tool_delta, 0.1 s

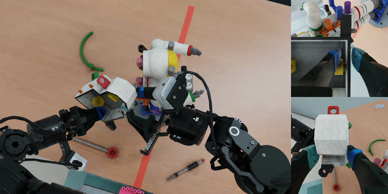R -30 583 182, -88 24 42, 47 21 86, 37. L -104 681 188, 77 45 45, -54 83 10, 14. Camera 912, 0 95 31, 100 0 0

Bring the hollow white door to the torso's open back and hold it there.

R500500500500500500463 L498501468500500500506
